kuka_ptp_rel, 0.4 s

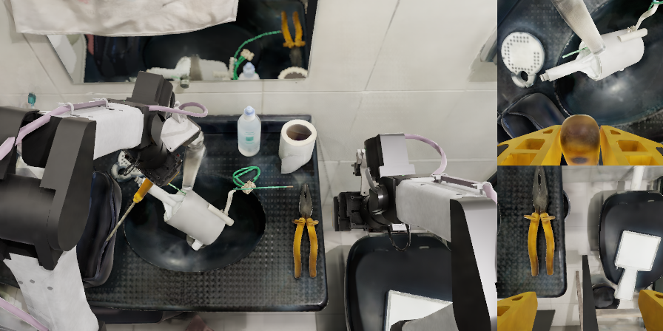R joints 3 90 32 -17 1 3, 259 -216 211, 25 0 -97, 0 -100 0, 71. L joints -12 114 62 -28 -2 30, 364 164 209, 19 1 -98, -65 -75 -13, 24. Camera -47 -2 1027, 45 0 -89, -1 -100 0

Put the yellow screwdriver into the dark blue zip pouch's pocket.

R: GRIP(71.5)
L: PTP_REL {A1 8.60, A2 -0.16, A3 2.40, A4 1.49, A5 3.06, A6 -6.49}
L: GRIP(0.0)
